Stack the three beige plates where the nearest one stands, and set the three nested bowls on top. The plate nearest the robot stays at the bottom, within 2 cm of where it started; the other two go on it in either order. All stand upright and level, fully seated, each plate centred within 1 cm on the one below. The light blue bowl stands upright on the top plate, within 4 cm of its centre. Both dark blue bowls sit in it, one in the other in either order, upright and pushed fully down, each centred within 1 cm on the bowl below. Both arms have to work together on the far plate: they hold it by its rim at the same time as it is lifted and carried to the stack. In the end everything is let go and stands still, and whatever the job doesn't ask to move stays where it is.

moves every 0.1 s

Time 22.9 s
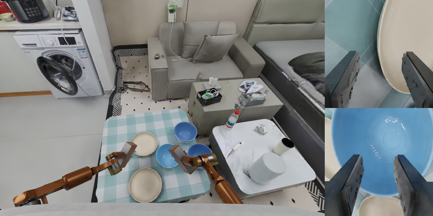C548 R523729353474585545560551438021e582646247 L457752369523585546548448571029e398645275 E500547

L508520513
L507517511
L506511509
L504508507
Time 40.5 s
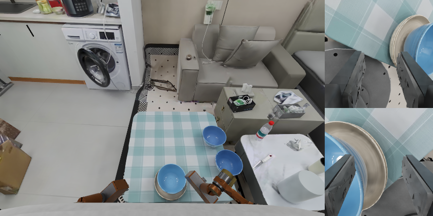C548 R547727311492595531564529429033e618644235 L454712300540584537571446545022e347633246 E500547

R566498516
R567498517
R567498517
R567498516e541484496
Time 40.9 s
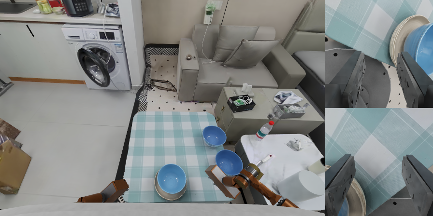C548 R574726318492595531564529429033e638639236 L454712300540584537571446545022e347633246 E500547

R568498516e539483495
R566498516
R564498515
R567498516
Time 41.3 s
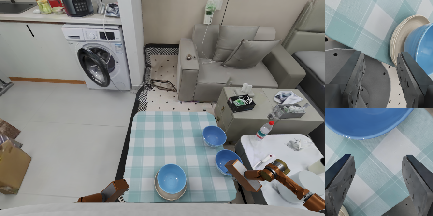C548 R601725324491595531564529429033e654631235 L454712300540584537571446545022e347633246 E500547

R563497515
R552502514e521486503
R538507512e510493503
R518513509
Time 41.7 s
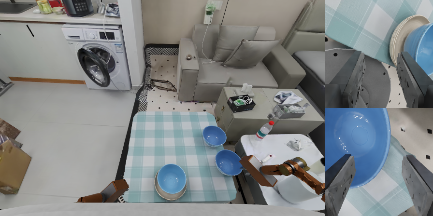C548 R621726329492595531563529428033e663625237 L455712300540584537571446545022e347633246 E500547

R507516508
R500509505
R500502502
hold
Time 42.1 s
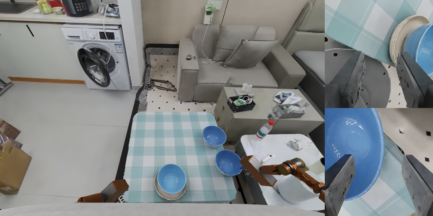C548 R623730331492595531563529428033e662626239 L455712300540584537571446545022e347633246 E500547

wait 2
R501507502
R501513504
R499518506
R498520507
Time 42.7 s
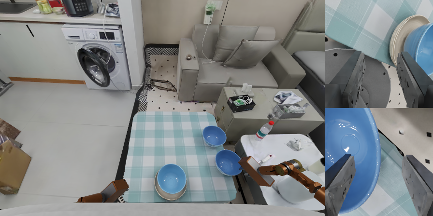C548 R623736332492595531564529428033e660628241 L455712300540584537571446545022e347633246 E500547

R498518507
R498514505
R499507503500500500467
R499502501500500500467
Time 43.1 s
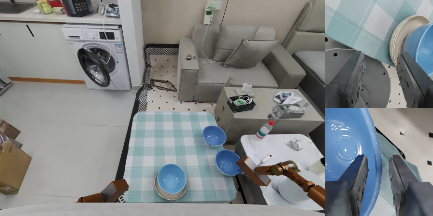C548 R623740334492595531564529428008e658629243 L455712300540584537571446545022e347633246 E500547

R500495500500500500486
R500490500
R499480501
R500473501
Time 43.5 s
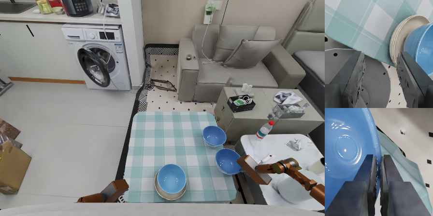C548 R621735334492595531564529429002e659628243 L455712300540584537571446545022e347633246 E500547

R501479500
R501487499
R501494500
R500498500
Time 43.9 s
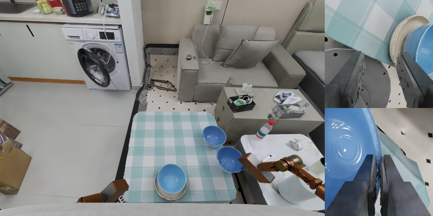C548 R622730334492595531564528429002e662627242 L455712300540584537571446545022e347633246 E500547

Re497502497
hold
hold
hold
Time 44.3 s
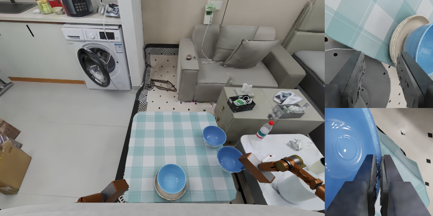C548 R622729334492595531564529428002e661627241 L455712300540584537571446545022e347633246 E500547

hold
R497493500
R494486499
R483473496
R474463493
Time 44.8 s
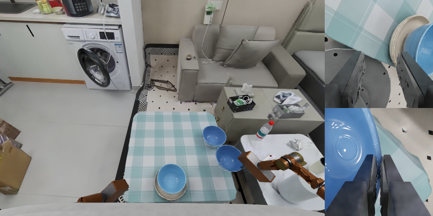C548 R617721333492595531564528429002e661627240 L455712300540584537571446545022e347633246 E500547

R460471488
R448479485
R441485484
R442488484e459522491
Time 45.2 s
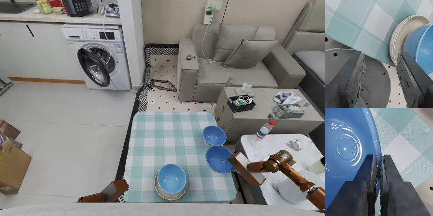C548 R596713326493595530564528428002e652632237 L455712300540584537571446545022e347633246 E500547

R441489483e454522490
R437490483
R439493484
R437494484
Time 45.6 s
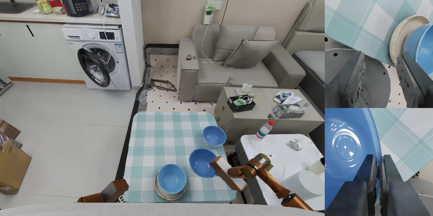C548 R570709320493595530564528428002e632641235 L454712300540584537571446545022e347633246 E500547

R440497484
R437498483e445511490
R440500484e445508489
R437500483
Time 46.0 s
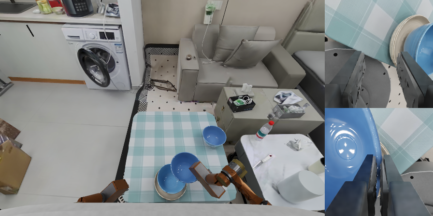C548 R544709313493595531564528428002e612645232 L454712300540584537571446545022e347633246 E500547

R447511486
R458522489
R476534493
R488541497
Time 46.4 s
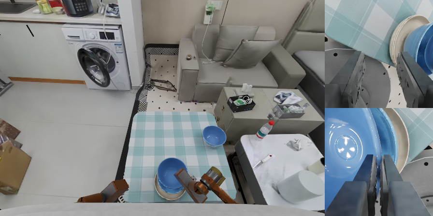C548 R529717310492595531564529429002e600646232 L454712300540584537571446545022e347633246 E500547

R496536499e502502511
R500530499e505502513
R500521501
R501515500
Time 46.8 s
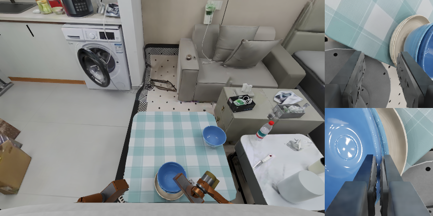C548 R529732309492595530564528428002e601646236 L454712300540584537571446545022e347633246 E500547

R500507500500500500521
R500502500500500500521
R501500500500500500507e505501507
Re505501507
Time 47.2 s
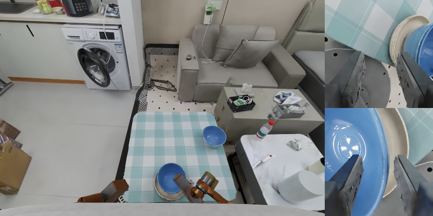C548 R529733309492595531564529429022e602646238 L454712300540584537571446545022e347633246 E500547

hold
hold
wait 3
R501493498
R501485495
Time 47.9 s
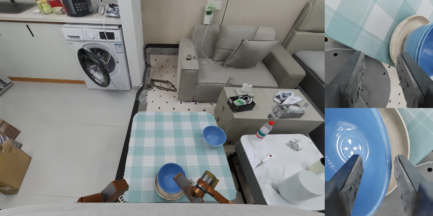C548 R528730310492595531564529429022e603646238 L454712300540584537571446545022e347633246 E500547

R508481500500500500512
R515480505500500500512
R527488520
R539497533e530499520
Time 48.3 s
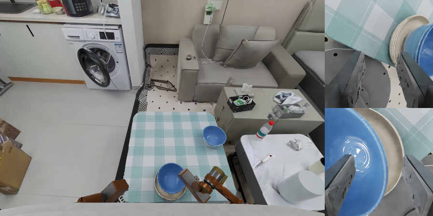C548 R537724313491595531564529429034e610646239 L454712300540584537571446545022e347633246 E500547

R549501542e534497525
R550500545
R551500546
R551499546
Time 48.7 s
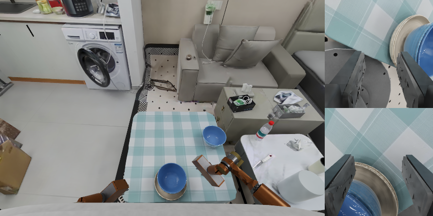C548 R558725331492595531564529429034e623644249 L454712300540584537571446545022e347633246 E500547

R552499546
R551500545e523492522
R551500546e519491522
R551499545
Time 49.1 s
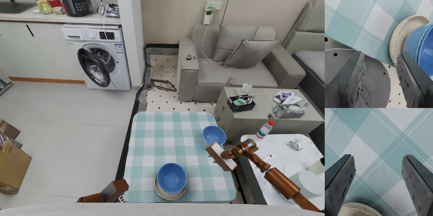C548 R577725348492595531564529429034e632641258 L454712300540584537571446545022e347633246 E500547

R549498544
R549499545
R549500544
R549499545
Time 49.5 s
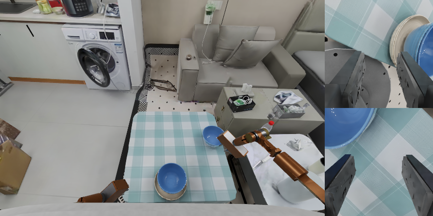C548 R601725368492595531564528429034e641635271 L455712300540584537571446545022e347633246 E500547

R538503537
R528507530e495495521
R514512520e489499515
R504516511
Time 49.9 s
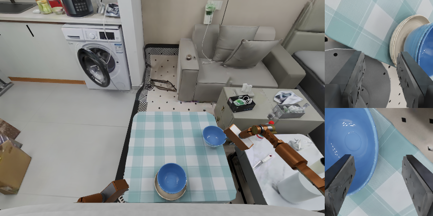C548 R612728380492595531563529428034e640633279 L455712300540584537571446545022e347633246 E500547

R499509505
R499501502
hold
hold
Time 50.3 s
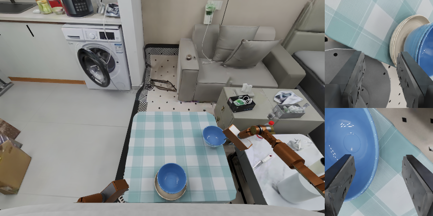C548 R612730381492595531563529428034e638633281 L455712300540584537571446545022e347633246 E500547

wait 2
R498506503
R496512505
R495517507
R496521508
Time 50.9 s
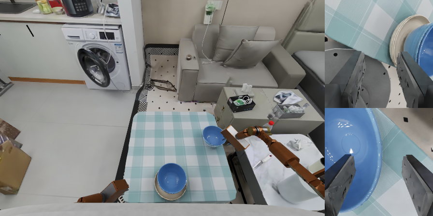C548 R611736383492595531563529428034e635633284 L455712300540584537571446545022e347633246 E500547

R496518507
R497514506
R499507503500500500467
R499501501500500500467
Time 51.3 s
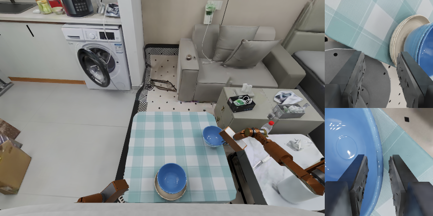C548 R610741384492595531563529428008e631633287 L455712300540584537571446545022e347633246 E500547

R500495500500500500486
R500490501
R500481500
R501473501
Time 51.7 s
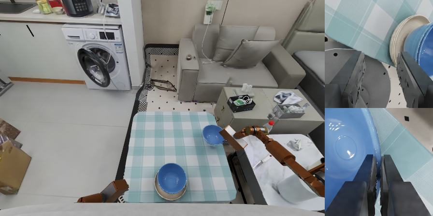C548 R610735384492595530564528429002e633633286 L454712300540584537571446545022e347633246 E500547

R501478500
R501485500
R501494500
R501498501
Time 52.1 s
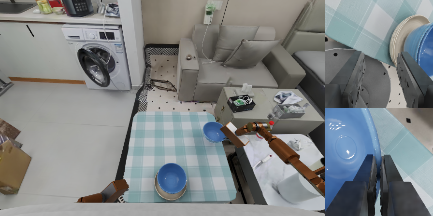C548 R609729385492595531564529429002e636632285 L454712300540584537571446545022e347633246 E500547

hold
hold
hold
hold
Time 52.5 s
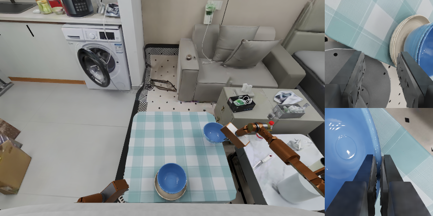C548 R610730384492595531564528429002e636632284 L454712300540584537571446545022e347633246 E500547

hold
hold
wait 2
R497493498
R495486496
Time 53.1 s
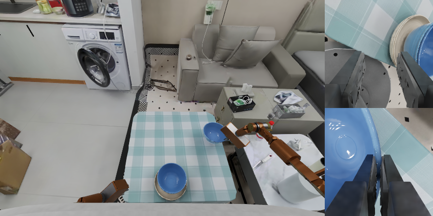C548 R609728383492595531564528428002e637632283 L454712300540584537571446545022e347633246 E500547

R487473488
R481463481
R472470470
R462477462
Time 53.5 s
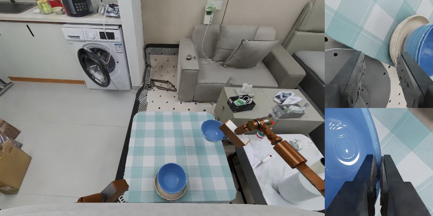C548 R599714376492595532563529428002e640634276 L454712300540584537571446545022e347633246 E500547

R458485457
R455488456
R454489457e479515471
R454490457e475515471
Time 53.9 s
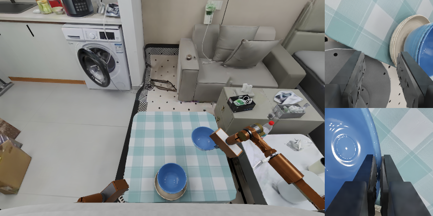C548 R579709357492595531564529429002e634639265 L454712300540584537571446545022e347633246 E500547

R453492456
R453493456
R454496456
R453498455
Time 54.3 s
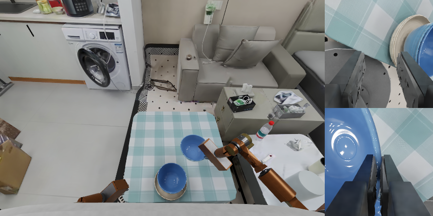C548 R562706342492595532564529429002e625643256 L454712300540584537571446545022e347633246 E500547

R453499455
R452499455e464507469
R453500456e463505468
R453501455
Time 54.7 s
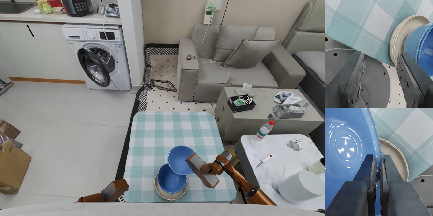C548 R540706321492595531564529429002e610646243 L454712300540584537571446545022e347633246 E500547

R461512463
R469522471
R481534481
R490542491
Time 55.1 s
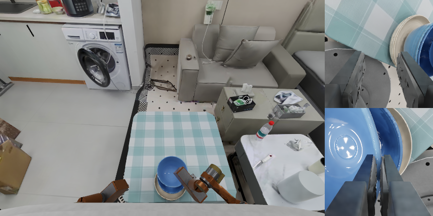C548 R529718310492595531564529429002e602646237 L454712300540584537571446545022e347633246 E500547

R498538497
R500530499e503501509
R500522500e504501510
R500514501
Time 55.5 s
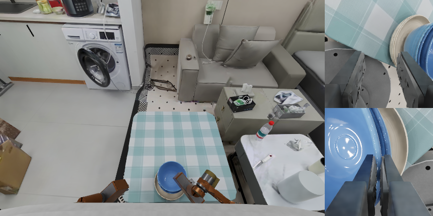C548 R529730309492595530564528428002e603646238 L454712300540584537571446545022e347633246 E500547

R500507500500500500521
R500502500500500500521
R500501500500500500508
Re503500505
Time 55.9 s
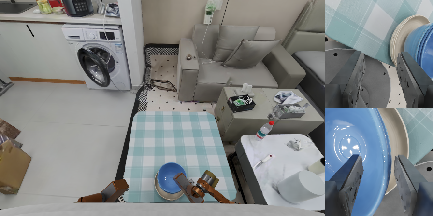C548 R528731309492595531564529428022e603646239 L454712300540584537571446545022e347633246 E500547

Re503500505
hold
hold
hold
R501492497
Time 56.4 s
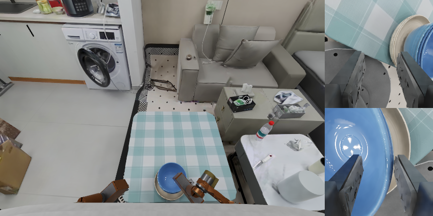C548 R528730309492595531563529428022e604646239 L454712300540584537571446545022e347633246 E500547

R501483495
R505469490500500500512
R510458486500500500512
R517452485
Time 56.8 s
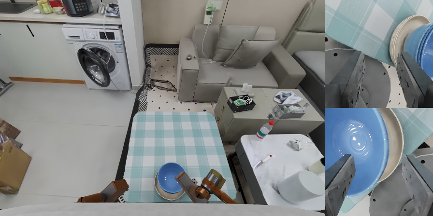C548 R531715305491595531564529429034e607646235 L454712300540584537571446545022e347633246 E500547

R523451485
R519465489
R512479493
R505490497
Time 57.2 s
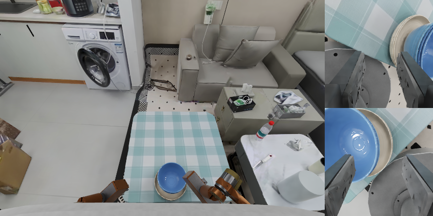C548 R537702302492594532564530429034e613645231 L454712300540584537571446545022e347633246 E500547

R501498499
hold
hold
hold
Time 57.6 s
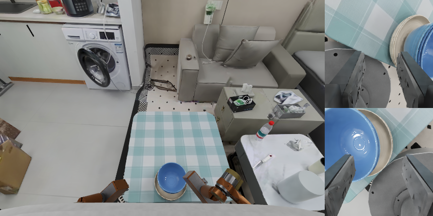C548 R537702302492594532564530429034e613645231 L454712300540584537571446545022e347633246 E500547

hold
hold
hold
hold
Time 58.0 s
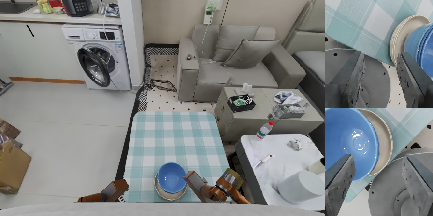C548 R537702301492594532564530429034e613645231 L454712300540584537571446545022e347633246 E500547

hold
hold
hold
hold
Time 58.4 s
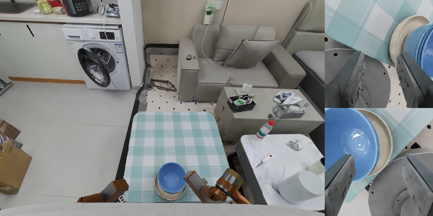C548 R537702301492594532564530429034e613645231 L454712300540584537571446545022e347633246 E500547

done
